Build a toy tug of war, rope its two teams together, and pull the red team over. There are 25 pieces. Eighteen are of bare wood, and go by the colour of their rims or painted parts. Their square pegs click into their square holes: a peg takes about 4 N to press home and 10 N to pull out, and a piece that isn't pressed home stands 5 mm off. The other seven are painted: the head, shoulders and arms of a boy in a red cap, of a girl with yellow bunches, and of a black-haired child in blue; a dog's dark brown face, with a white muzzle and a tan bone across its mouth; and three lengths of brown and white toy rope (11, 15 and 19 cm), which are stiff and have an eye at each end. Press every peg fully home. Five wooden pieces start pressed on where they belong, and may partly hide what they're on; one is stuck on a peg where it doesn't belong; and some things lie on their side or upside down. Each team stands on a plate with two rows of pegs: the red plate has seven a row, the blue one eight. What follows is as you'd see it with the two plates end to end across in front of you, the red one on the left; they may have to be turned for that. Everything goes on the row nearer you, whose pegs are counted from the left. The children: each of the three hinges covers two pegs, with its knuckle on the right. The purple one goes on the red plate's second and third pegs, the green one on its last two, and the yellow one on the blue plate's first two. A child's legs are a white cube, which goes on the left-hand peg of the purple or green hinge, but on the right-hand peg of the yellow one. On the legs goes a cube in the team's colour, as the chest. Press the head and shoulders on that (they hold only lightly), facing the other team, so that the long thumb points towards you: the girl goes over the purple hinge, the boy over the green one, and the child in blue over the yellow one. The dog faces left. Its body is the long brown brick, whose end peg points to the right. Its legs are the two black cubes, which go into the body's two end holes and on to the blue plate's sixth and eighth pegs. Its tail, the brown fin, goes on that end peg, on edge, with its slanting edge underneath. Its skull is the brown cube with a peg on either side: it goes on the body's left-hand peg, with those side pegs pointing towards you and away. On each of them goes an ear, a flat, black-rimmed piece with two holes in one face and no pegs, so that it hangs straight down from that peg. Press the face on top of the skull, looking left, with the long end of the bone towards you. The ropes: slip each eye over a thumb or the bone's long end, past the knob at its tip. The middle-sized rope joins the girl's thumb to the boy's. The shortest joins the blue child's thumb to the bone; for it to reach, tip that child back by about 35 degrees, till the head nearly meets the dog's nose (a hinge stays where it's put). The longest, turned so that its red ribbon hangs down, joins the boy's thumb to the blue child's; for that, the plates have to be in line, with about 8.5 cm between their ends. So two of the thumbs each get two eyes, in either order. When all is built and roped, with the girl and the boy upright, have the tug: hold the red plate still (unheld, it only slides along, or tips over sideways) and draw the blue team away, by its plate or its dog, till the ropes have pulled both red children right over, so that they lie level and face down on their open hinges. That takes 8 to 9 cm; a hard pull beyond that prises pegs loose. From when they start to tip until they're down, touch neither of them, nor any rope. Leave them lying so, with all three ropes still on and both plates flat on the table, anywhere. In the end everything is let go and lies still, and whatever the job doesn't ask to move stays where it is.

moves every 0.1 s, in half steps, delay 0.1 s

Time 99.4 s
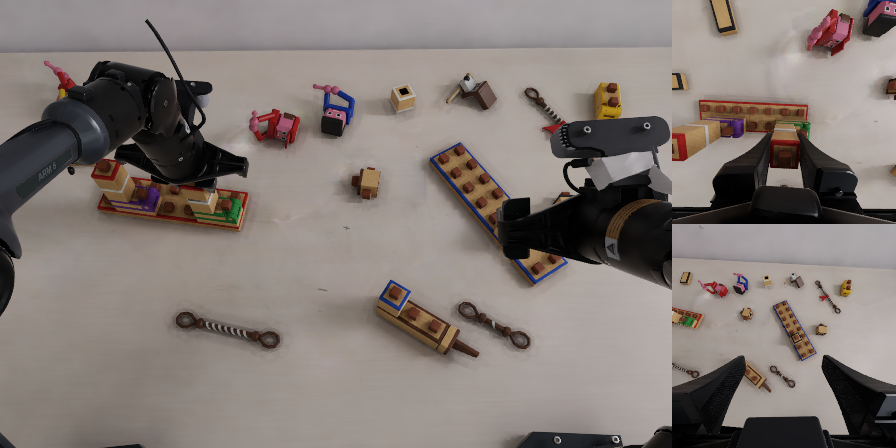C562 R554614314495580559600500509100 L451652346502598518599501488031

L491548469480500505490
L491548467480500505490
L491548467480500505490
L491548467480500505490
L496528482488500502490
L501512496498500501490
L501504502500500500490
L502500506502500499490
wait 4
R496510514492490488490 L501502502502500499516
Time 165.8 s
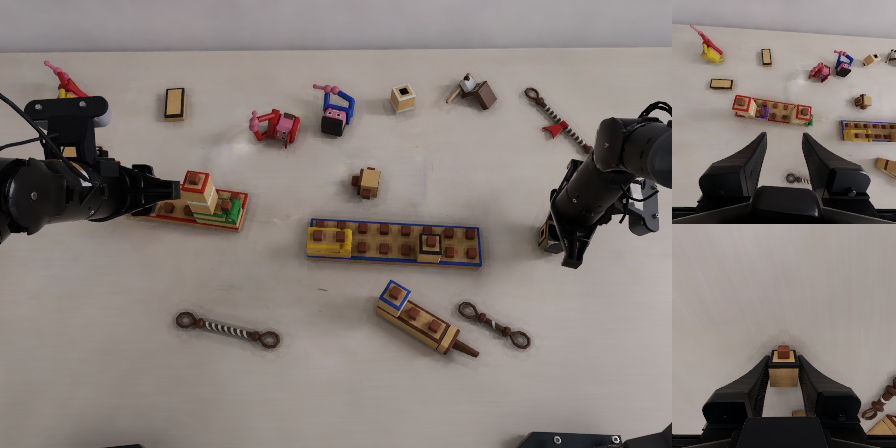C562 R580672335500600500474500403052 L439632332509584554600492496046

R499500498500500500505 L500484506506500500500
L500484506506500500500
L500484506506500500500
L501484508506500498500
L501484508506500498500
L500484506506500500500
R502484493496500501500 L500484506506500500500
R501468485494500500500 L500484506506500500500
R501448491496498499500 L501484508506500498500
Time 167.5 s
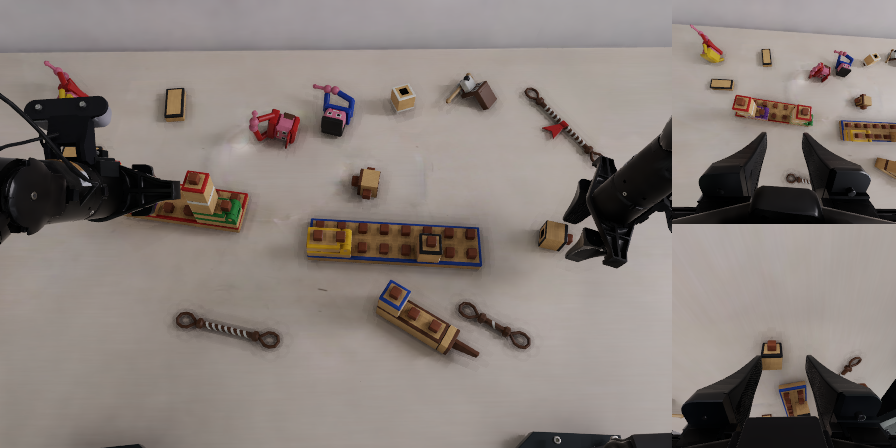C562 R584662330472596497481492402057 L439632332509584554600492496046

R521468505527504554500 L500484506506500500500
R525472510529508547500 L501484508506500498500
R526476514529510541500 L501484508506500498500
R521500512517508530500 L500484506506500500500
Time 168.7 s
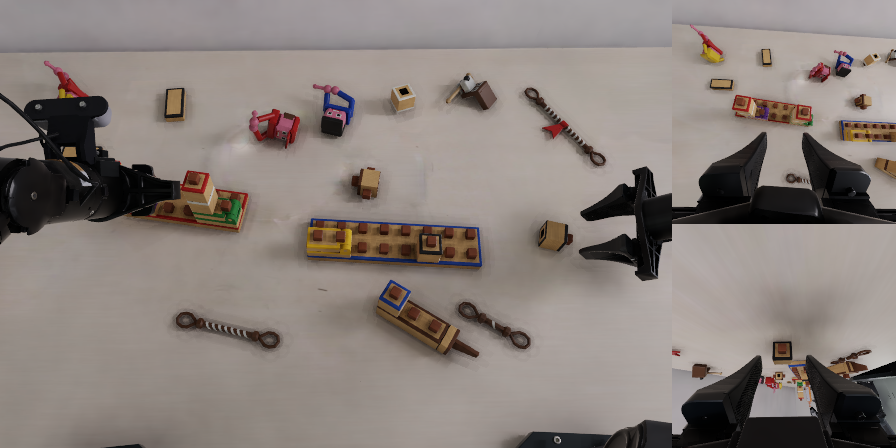C562 R589664333439577516474499403057 L439632332509584554600492496046

R502494506 L501484508506500498500
R502494506 L500484506506500500500
R501496504 L500484506506500500500
R499496503 L500484506506500500500
R499496503 L501484508506500498500
R499496503 L501484508506500498500
R501496502 L500484506506500500500
R501496502 L500484506506500500500
L501484508506500500500
L501484508506500498500
L500484506506500498500
L500484506506500500500
L501484508506500500500
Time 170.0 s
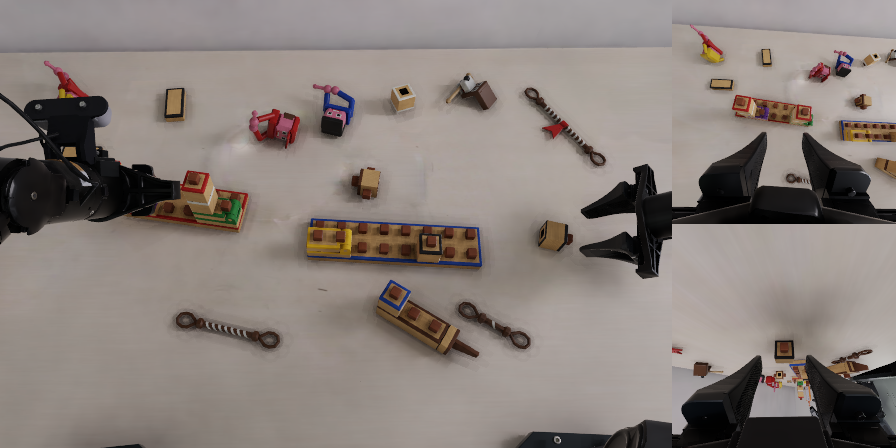C562 R589663333438577516475499403057 L439632332509584554600492496046

L500484506506500500500
L501484508506500498500
R491512505502500499500 L501484508506500498500
R481522513504500499500 L500484506506500500500
R472534512 L500484506506500500500
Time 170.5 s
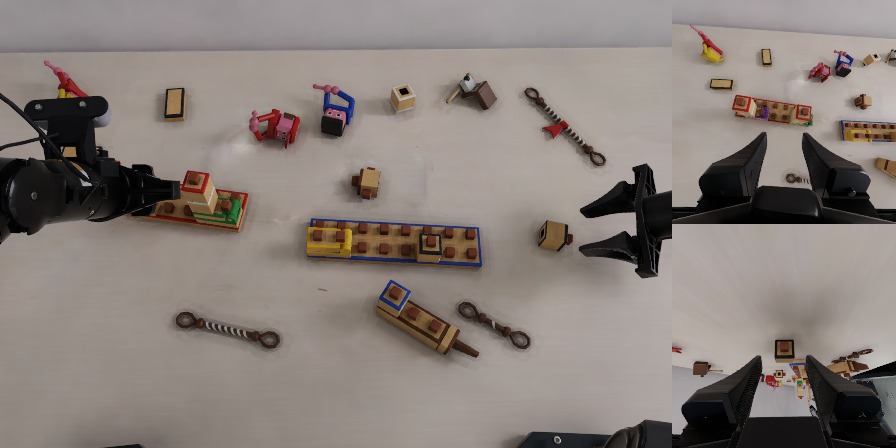C562 R588664334438576516475500403057 L439632332509584554600492496047

R465542510 L500484506506500500500
R467538503498500501500 L501484508506500498500
R471532502 L501484508506500498500
R482520498 L500484506506500500500
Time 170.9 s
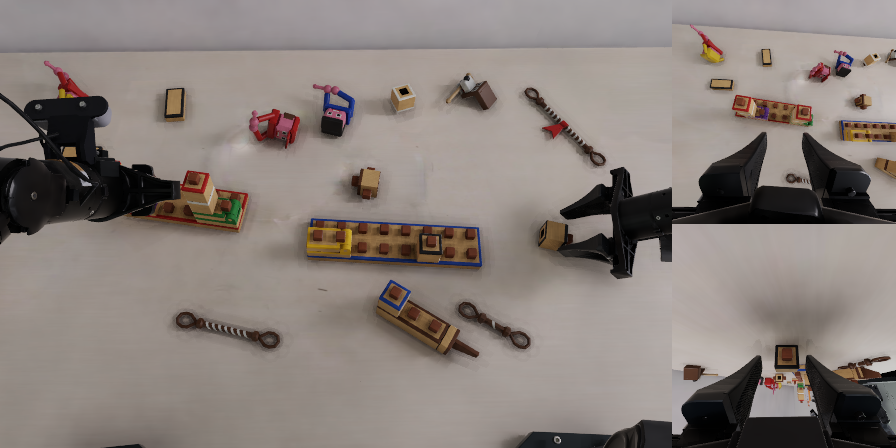C562 R582669336437576516476500403057 L439632332509584554600492496047

R492512496 L500484506506500500500
R499508496 L500484506506500500500
R499508498 L501484508506500498500
R499508498 L501484508506500498500
R499506498 L500484506506500500500
R499506496 L500484506506500500500
R499506496 L500484506506500500500
R499506496 L501484508506500498500
R499506496 L500484506506500498500
R501506496 L500484506506500500500
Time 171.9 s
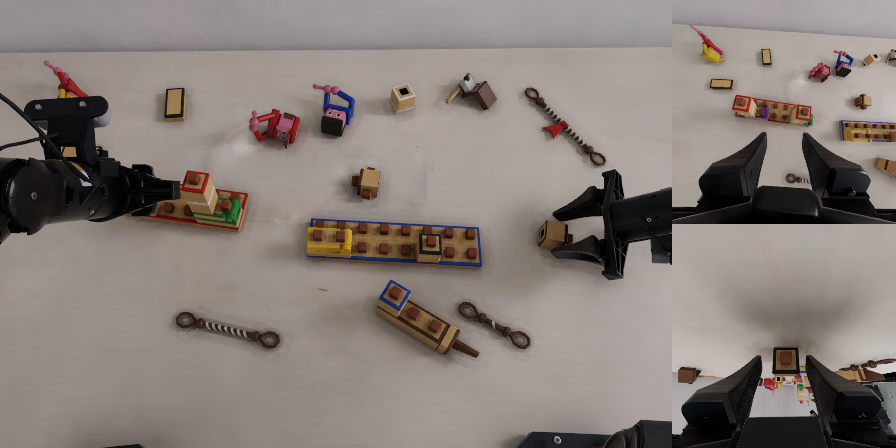C562 R581670336437576516475500403057 L439632332509584554600492496047

R499504498 L500484506506500500500
L500484506506500500500
L501484508506500498500
L501484508506500498500
R502502499498500501460 L500484506506500500500
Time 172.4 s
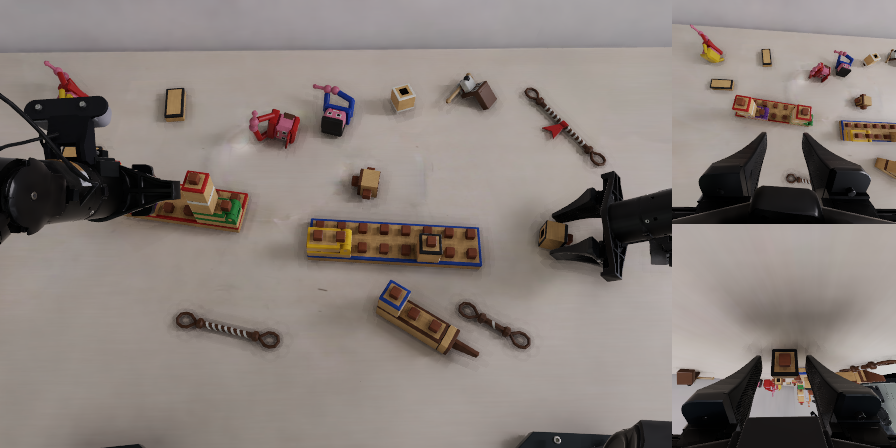C562 R581671335437576516475500403057 L439632332509584554600492496047

R502502499498500501460 L500484506506500500500
R500500500498500501460 L500484506506500500500
R502500499498500501470 L500484506506500498500
R502500499498500501470 L501484508506500498500
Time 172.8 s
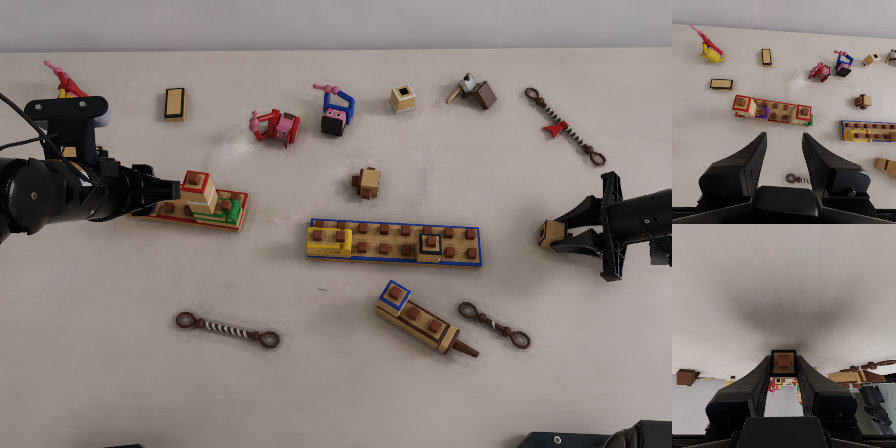C562 R581671335437576516475500403031 L439632332509584554600492496047

R500500500500500500470 L500484506506500500500
L500484506506500500500
L500484506506500500500
L501484508506500498500
L501484508506500498500
R499482496496502501490 L500484506506500500500
R496464495495502504490 L500484506506500500500
R498458507507496495490 L500484506506500500500
R503458520520488485490 L501484508506500498500
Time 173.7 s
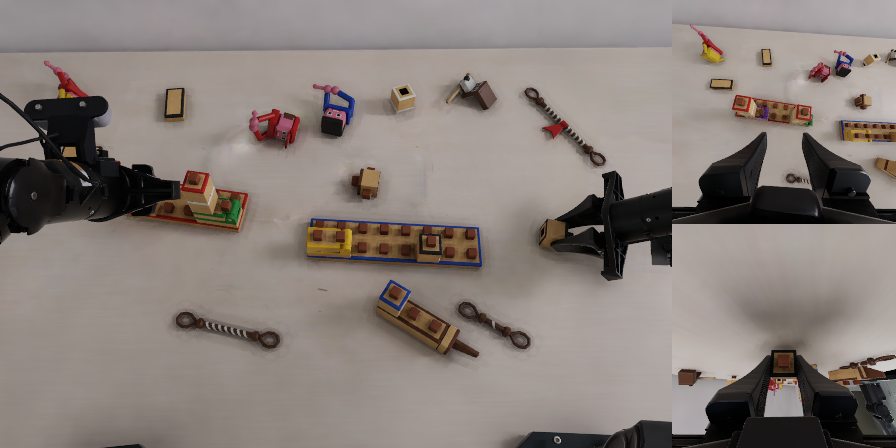C562 R581668335437576516474498404031 L439632332509584554600492496047

R488468546543476470490 L501484508506500498500
R475478564558466459490 L500484506506500500500
R449476573573456447490 L500484506506500500500
R429470575580450443490 L500484506506500500500
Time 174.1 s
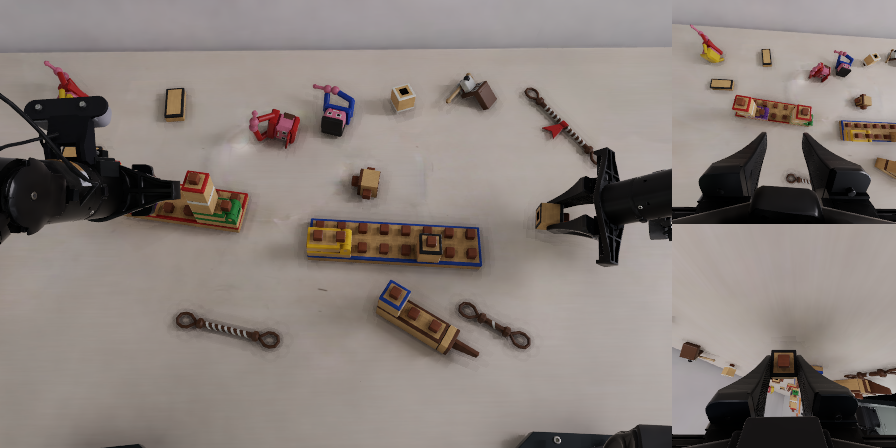C562 R576665343448581527493528404031 L439632332509584554600492496047

R417460565582446436490 L500484506506500498500
R415452555581446430490 L500484506506500498500
R424446532575448423490 L500484506506500500500
R431440515571448418490 L501484508506500500500
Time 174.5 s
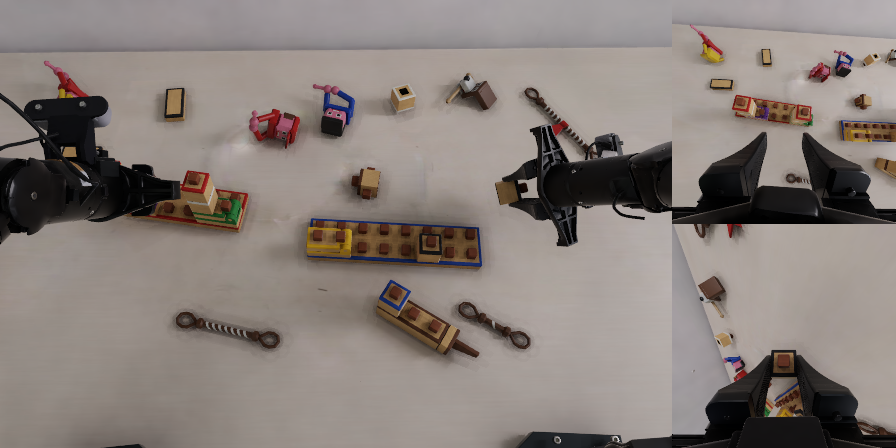C562 R560659351465580548538559429031 L439632332509584554600492496047

R449438492564452415490 L500484506506500500500
R458440476558454412490 L500484506506500498500
R474444456550458411490 L501484508506500498500
R486446441540460408490 L500484506506500500500
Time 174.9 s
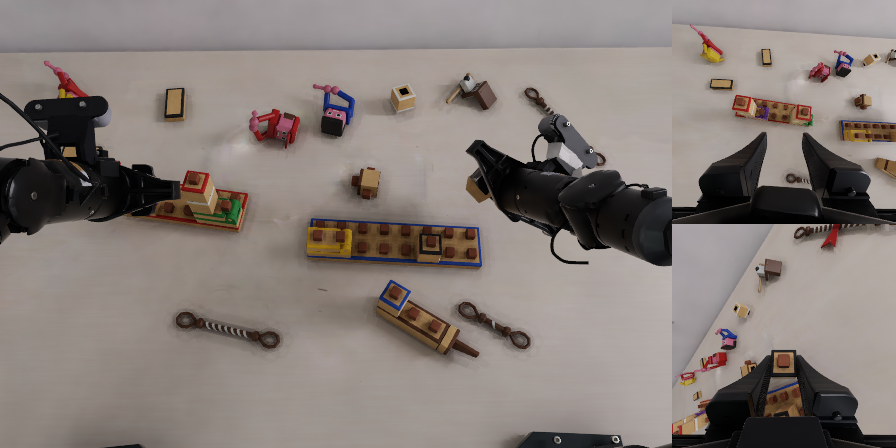C562 R550651347484573567581549466031 L439632332509584554600492496047

R504456431528468416490 L500484506506500500500
R512464426521474425490 L500484506506500500500
R516480437515484444490 L501484508506500498500
R520492447512494460490 L501484508506500498500
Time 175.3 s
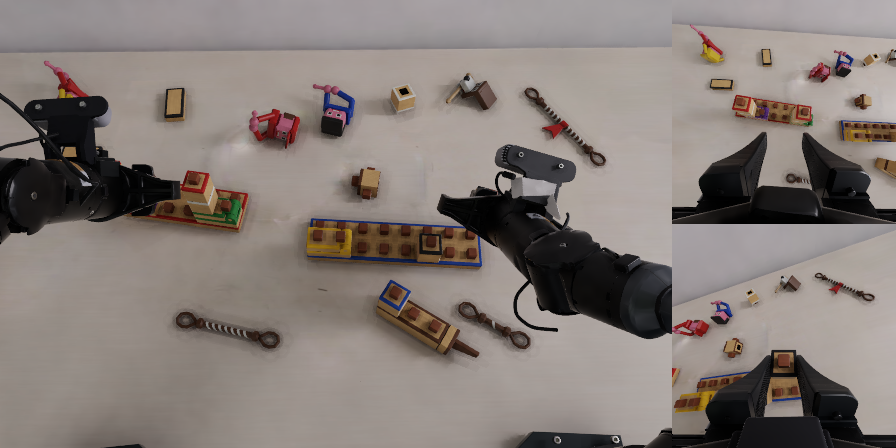C562 R550646335501567574598514487031 L439632332509584554600492496047

R506516462507500478490 L500484506506500500500
R495534474504502492490 L500484506506500500500
R490548489503500497490 L500484506506500500500
R488554496502494495490 L501484508506500498500
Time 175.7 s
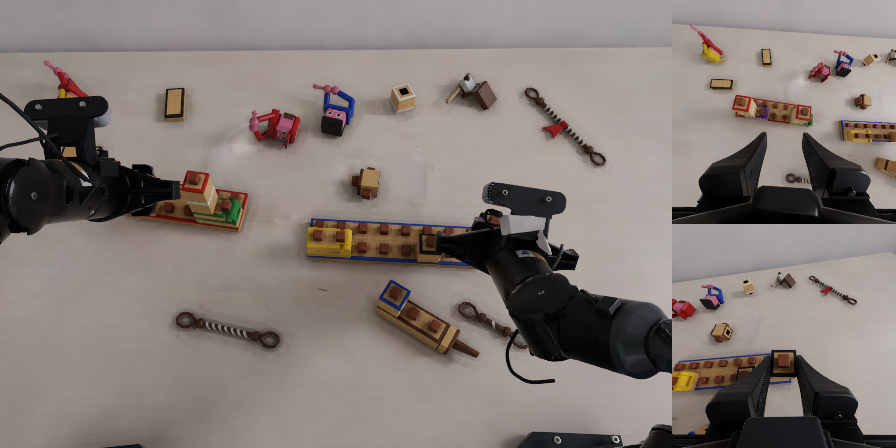C562 R550652329506566575599506487031 L439632332509584554600492496047

R490546501503490490490 L501484508506500498500
R493536505502488489490 L500484506506500500500
R496518506504492492490 L500484506506500500500
R498504507504496494490 L500484506506500500500
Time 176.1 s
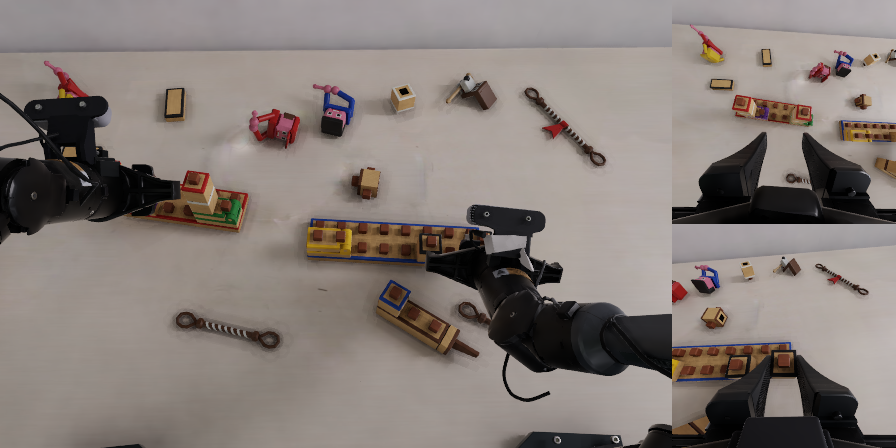C562 R549660328505567574600501492031 L439632332509584554600492496047

R500496506 L500484506506500498500
R502494506 L501484508506500498500
R502494506 L500484506506500500500
R502494506 L501484508506500500500
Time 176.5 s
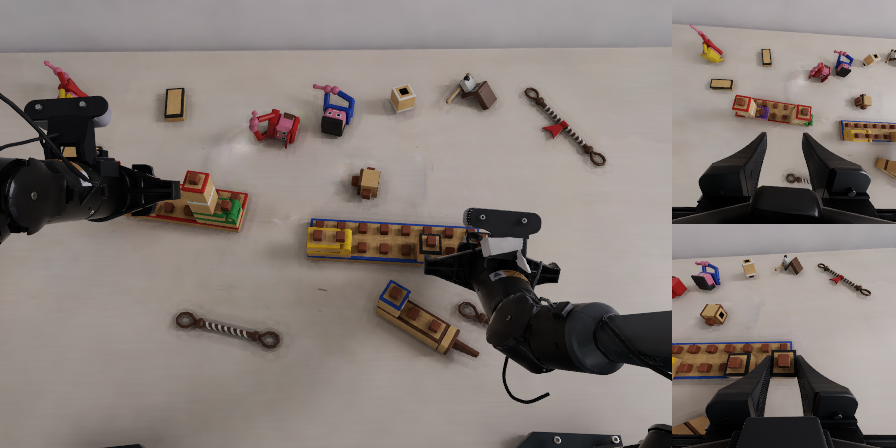C562 R549660328505566575600501493031 L439632332509584554600492496047

R502494506 L501484508506500500500
R502494506 L500484506506500498500
R502494506 L500484506506500498500
R502494506 L500484506506500500500
R501496504 L501484508506500500500
R499498503 L500484506506500500500
L500484506506500498500
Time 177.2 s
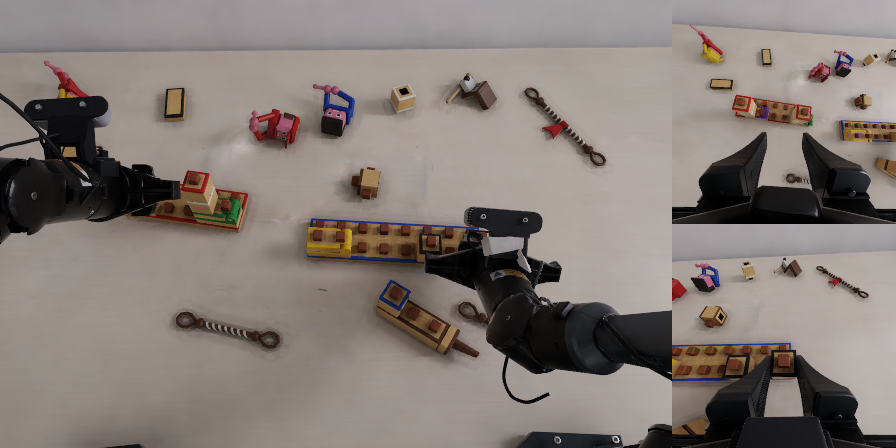C562 R549659328506565575600500492031 L439632332509584554600492496047

L501484508506500498500
R498502501 L501484508506500500500
R496504499500496500490 L500484506506500500500
R497506499 L500484506506500500500
R498510501 L501484508506500498500
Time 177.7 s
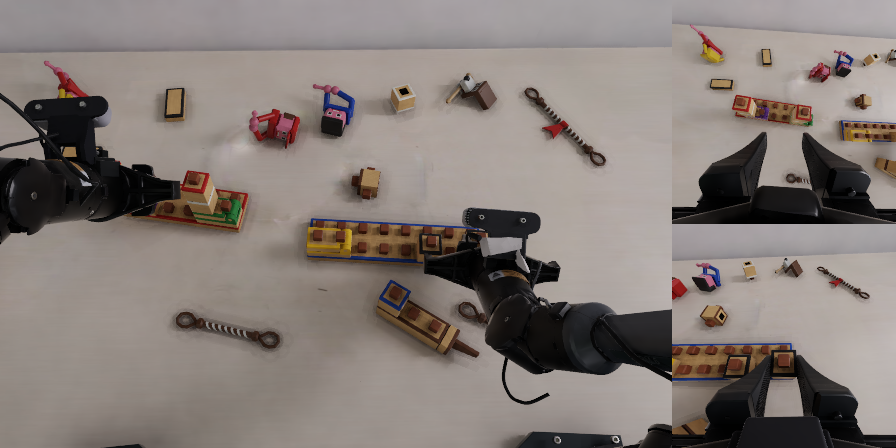C562 R548660328505565576600500494031 L439632332509584554600492496047

R500512500 L501484508506500498500
R502510499 L500484506506500500500
R504510499 L500484506506500500500
R504510501 L500484506506500500500
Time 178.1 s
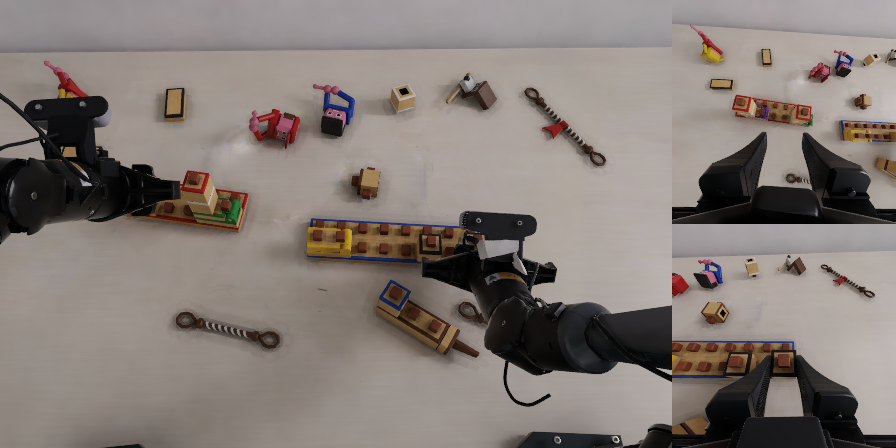C562 R548661328504565575600500495031 L439632332509584554600492496047

R503510501 L500484506506500498500
R503508501 L501484508506500498500
R504508499 L501484508506500500500
R505508496 L500484506506500500500
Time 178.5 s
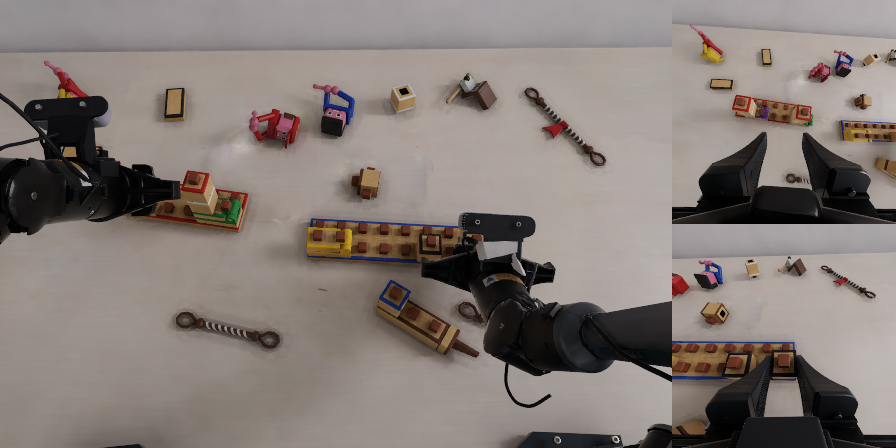C562 R548662329504564577600500495031 L439632332509584554600492496047

R505508496 L500484506506500500500
R505508496 L501484508506500498500
R504508494 L501484508506500498500
R505508496 L500484506506500500500
R505508496 L500484506506500500500
R505508496 L501484508506500500500
R505508496 L501484508506500498500
R505508496 L500484506506500498500
R505508496 L500484506506500500500
R505508496 L501484508506500500500
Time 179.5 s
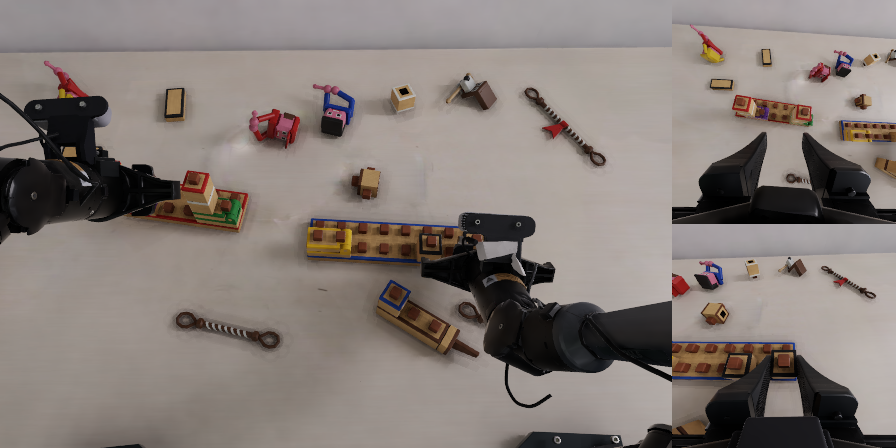C562 R548662329504564577600500495031 L439632332509584554600492496047

R505508496 L500484506506500500500
R502500499496504499490 L501484508506500498500
R503494501495504498490 L500484506506500498500
R504488499 L500484506506500500500
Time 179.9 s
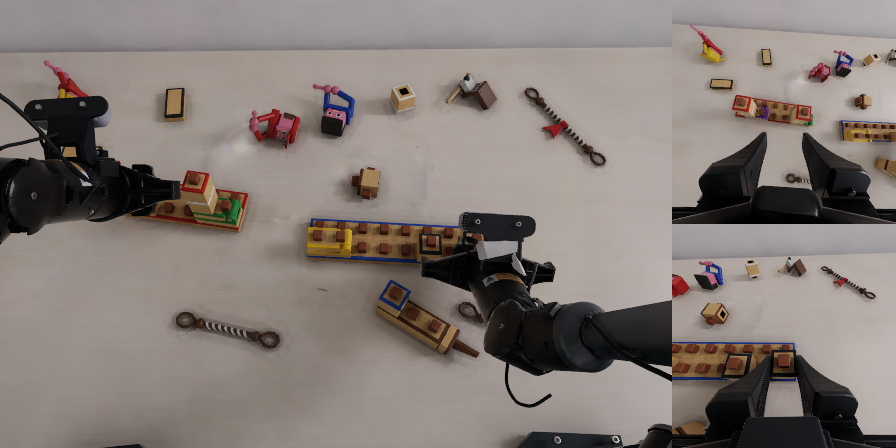C562 R548662329505565576600499494031 L439632332509584554600492496047

R506484494 L501484508506500500500
R503484497 L500484506506500500500
R504486499 L500484506506500498500
R502492499 L501484508506500498500
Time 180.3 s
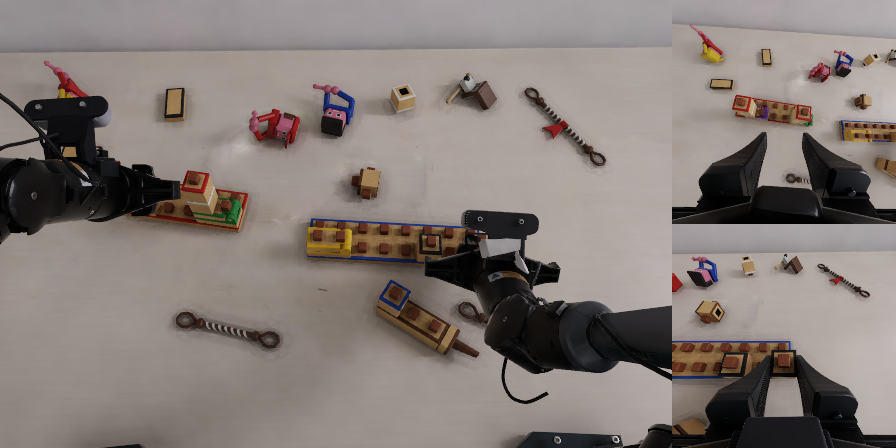C562 R549661328506566575600498493031 L439632332509584554600492496047

R500494500 L500484506506500500500
R497496503 L500484506506500500500
R497498503 L500484506506500500500
R497502503 L500484506506500498500
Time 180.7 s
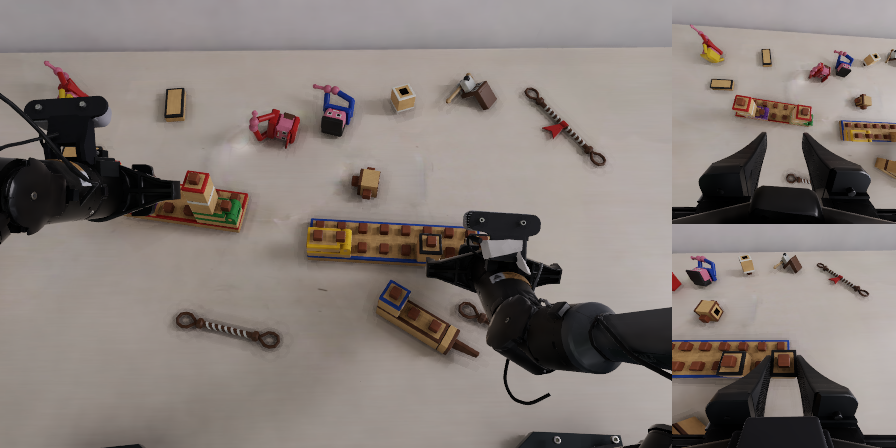C562 R550661328506566574600498493031 L439632332509584554600492496047

R499504503 L501484508506500498500
R499504504 L500484506506500500500
R501504502 L500484506506500500500
R501506502 L500484506506500500500
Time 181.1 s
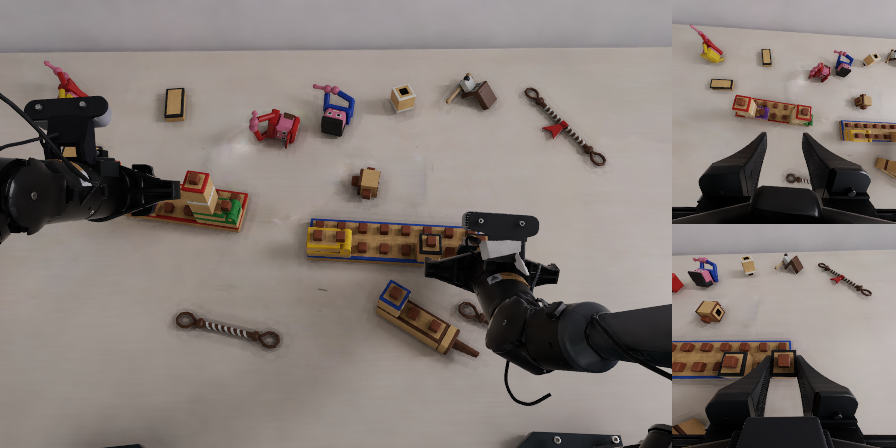C562 R549662328505566575600499494031 L439632332509584554600492496047

R502508499 L501484508506500498500
R501508497 L501484508506500498500
R503508497 L500484506506500500500
R503508497 L500484506506500500500
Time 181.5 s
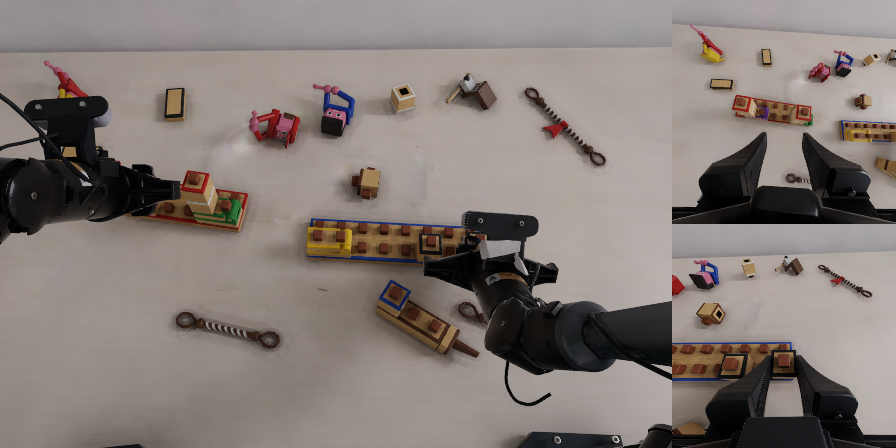C562 R549662329505565576600500493031 L439632332509584554600492496047

R503508497 L500484506506500500500
R503508497 L501484508506500498500
R502508495 L500484506506500498500
R502508495 L500484506506500500500
R503508497 L501484508506500500500
R502508495 L500484506506500500500
R502508495 L500484506506500498500
R502508495 L500484506506500498500
R502508495 L500484506506500500500
R502508495 L501484508506500500500
R501500497 L500484506506500500500
R501492502 L500484506506500498500
R499488498 L500484506506500498500
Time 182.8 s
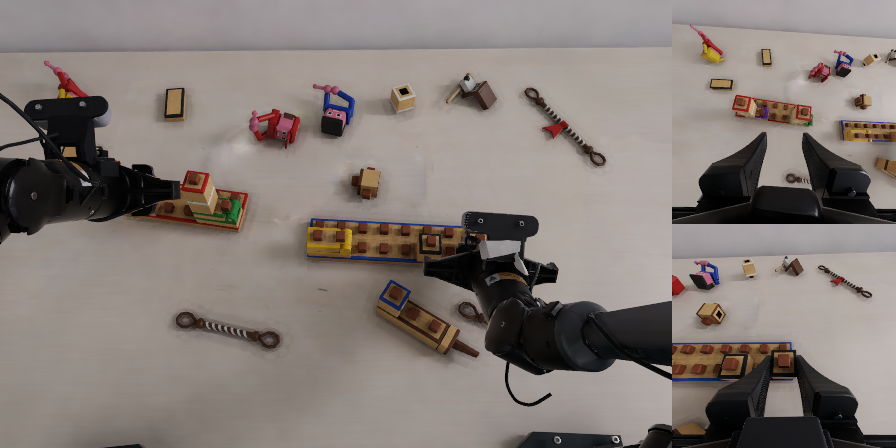C562 R549662329505565576600499494031 L439632332509584554600492496047

R498484494496500501490 L500484506506500500500
R498484494 L500484506506500500500
R493484498 L500484506506500500500
R492486503 L500484506506500498500
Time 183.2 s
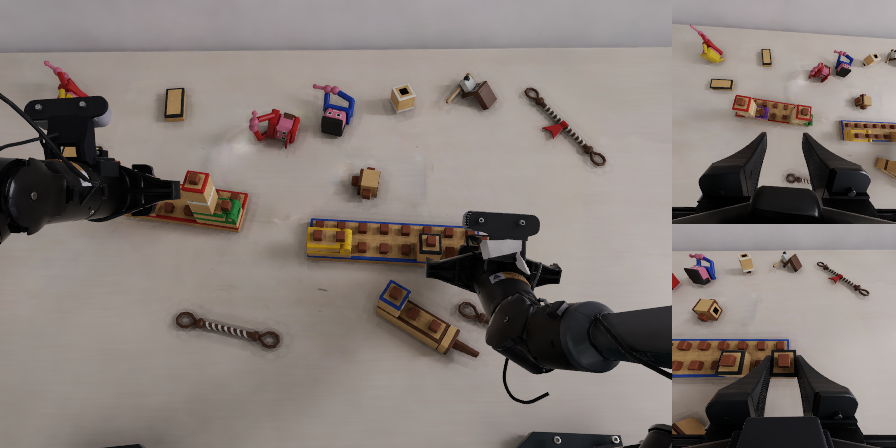C562 R550662328507567574600497493031 L439632332509584554600492496047

R491490503504498505490 L501484508506500498500
R489492506504498505490 L500484506506500500500
R491494505504498505490 L500484506506500500500
R491496505 L500484506506500500500
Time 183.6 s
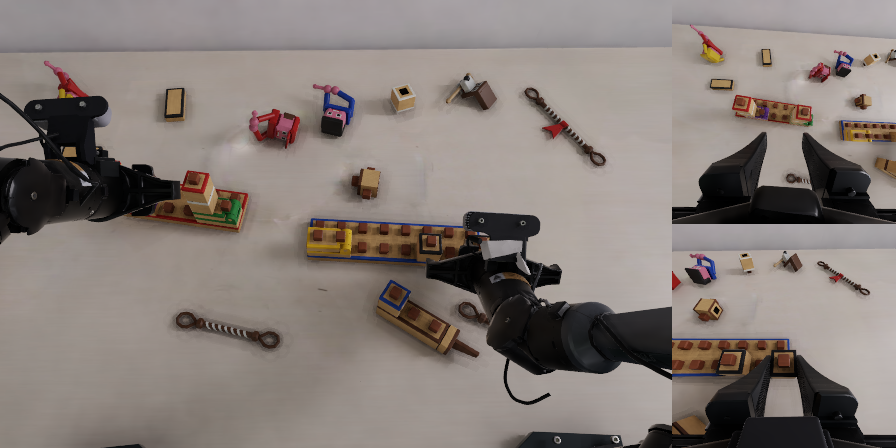C562 R549662328506567574600498494031 L439632332509584554600492496047

R495500504 L501484508506500498500
R497502503 L500484506506500498500
R497504503 L500484506506500500500
R498506501 L501484508506500500500
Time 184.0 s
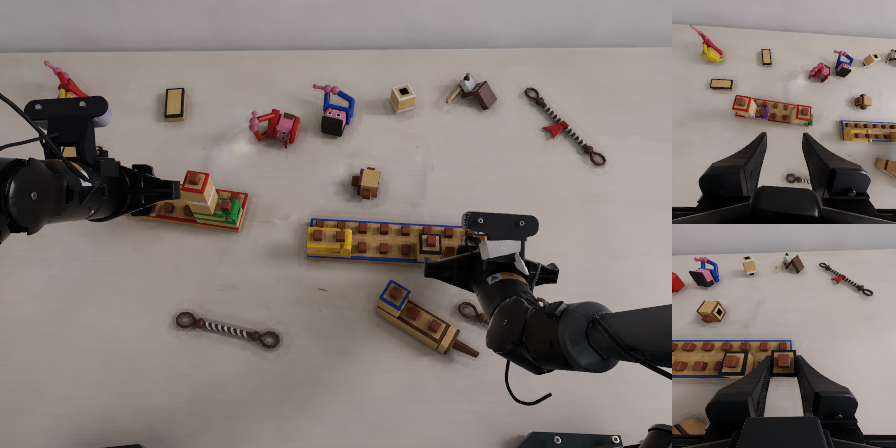C562 R549662328505566575600499494031 L439632332509584554600492496047

R499508498 L500484506506500500500
R499506498 L500484506506500498500
L500484506506500498500
L500484506506500500500
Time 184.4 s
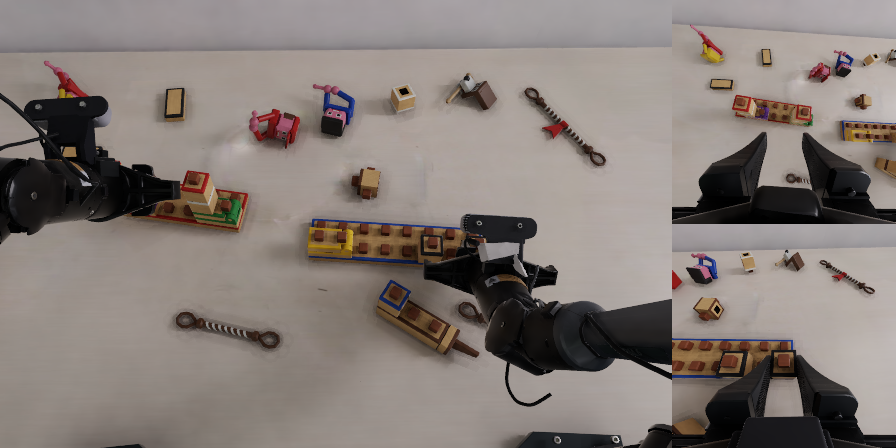C562 R549663328505566575600499494031 L439632332509584554600492496047

R498496501 L501484508506500500500
R498496501 L500484506506500500500
L500484506506500498500
L500484506506500498500
L500484506506500500500
L501484508506500500500
L500484506506500500500
L500484506506500498500
L501484508506500498500
L500484506506500500500
R497512492496500501490 L500484506506500500500
R496526482490500501490 L500484506506500500500
R496544470482498502490 L501484508506500498500
R496560459473496501490 L501484508506500498500
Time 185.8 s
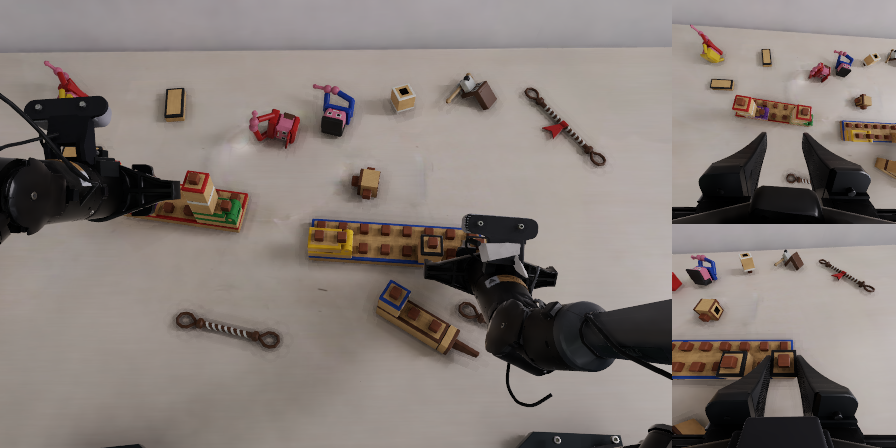C562 R549664328505567574600500493031 L439632332509584554600492496047

R496562453470496500490 L500484506506500500500
R495562449470494498490 L500484506506500500500
R496560451470494500490 L500484506506500500500
R494558453470496500490 L501484508506500498500
R496532476485498499490 L500484506506500498500
R497508499497500499490 L500484506506500500500
R499500504501500497490 L500484506506500500500
R503494508506502498490 L500484506506500500500
R502498506 L501484508506500498500
R501498504 L501484508506500498500
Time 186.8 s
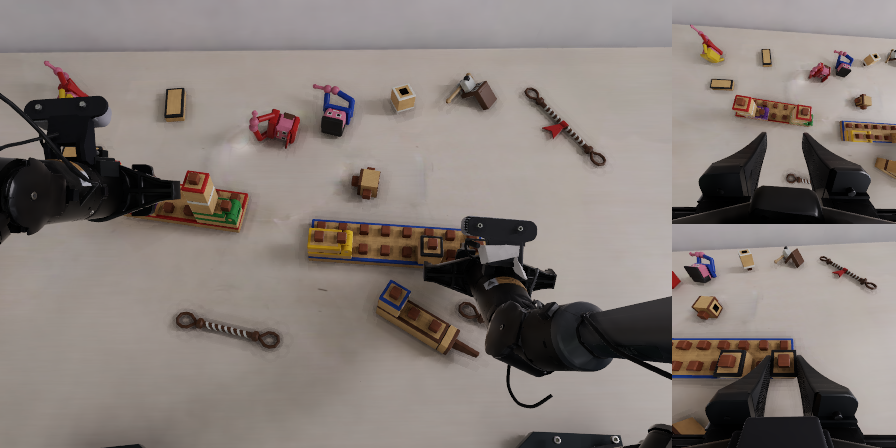C562 R549664328505567574600500493031 L439632332509584554600492496047

L500484506506500500500
L500484506506500500500
L500484506506500500500
L500484506506500498500
L500484506506500498500
L500484506506500500500
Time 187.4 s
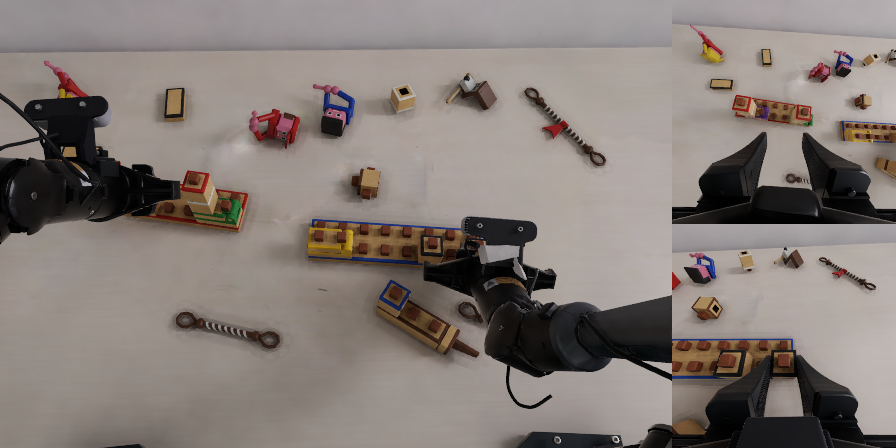C562 R549664328505566575600500493031 L439632332509584554600492496047

L500484506506500500500
L500484506506500500500
L501484508506500498500
L501484508506500498500
L500484506506500500500
R501500502500500500527 L500484506506500500500
R499500503499500498527 L500484506506500500500
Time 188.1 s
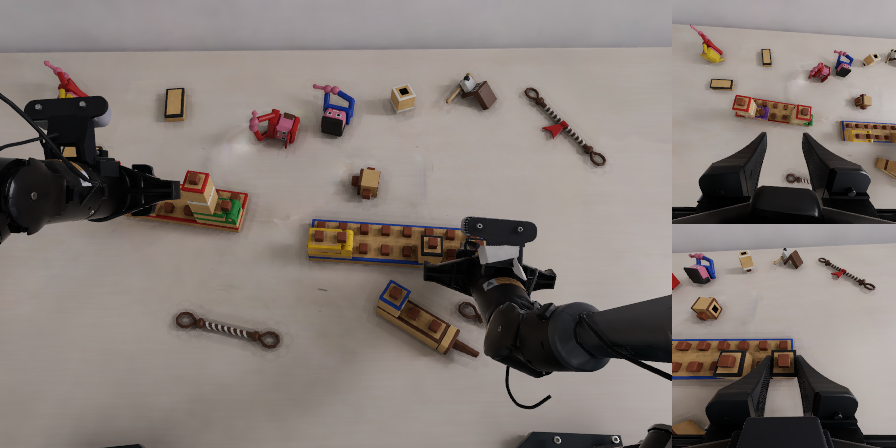C562 R549665328505566575600500493035 L439632332509584554600492496047

R498498501500500500523 L501484508506500498500
R496496501500498500505 L501484508506500498500
R495496504 L500484506506500500500
R495496504 L500484506506500500500
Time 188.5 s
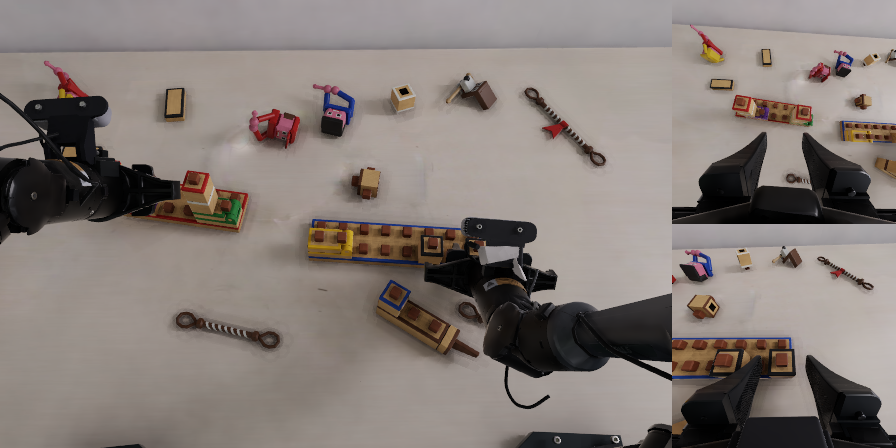C562 R550665327507567574600498493057 L439632332509584554600492496047

R494496502 L500484506506500500500
R494496502 L501484508506500498500
R494496502 L500484506506500498500
R492486496501496497500 L500484506506500500500
R491476493500492494500 L500484506506500500500
R492460488501492496500 L501484508506500500500
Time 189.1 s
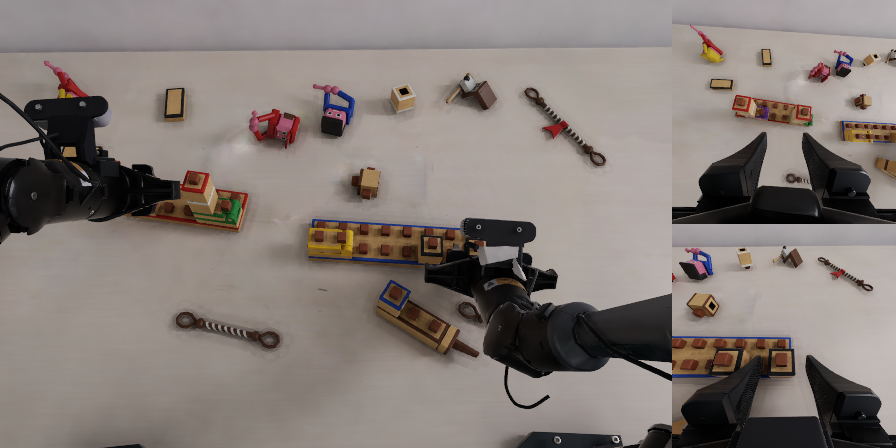C562 R550664327507567574600496494057 L439632332509584554600492496047

R490450484 L500484506506500498500
R487452487503500508500 L500484506506500498500
R485456493503506514500 L500484506506500500500
R474462522508504516500 L501484508506500500500
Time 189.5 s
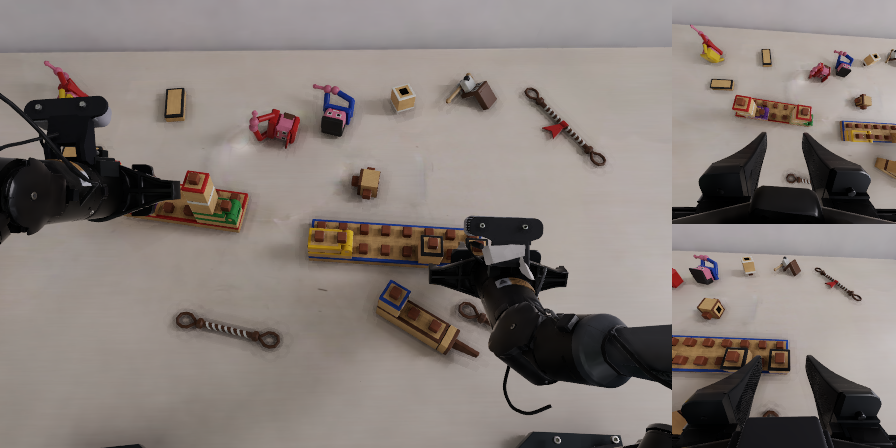C562 R550657325508566575600496493057 L439632332509584554600492496047

R464462548513498514500 L500484506506500500500
R453462580521494512500 L500484506506500498500
R450466600525490510500 L501484508506500498500
R444470625529486509500 L501484508506500500500
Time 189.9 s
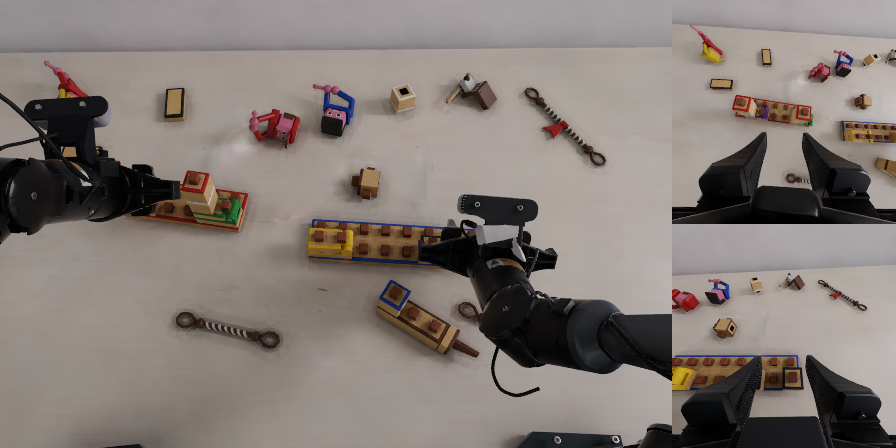C562 R544653335504559580600502494057 L439632332509584554600492496047

R441470643530482509500 L500484506506500500500
R442476657532476508500 L500484506506500500500
R446484663532474508500 L501484508506500498500
R457502657529470505500 L500484506506500498500
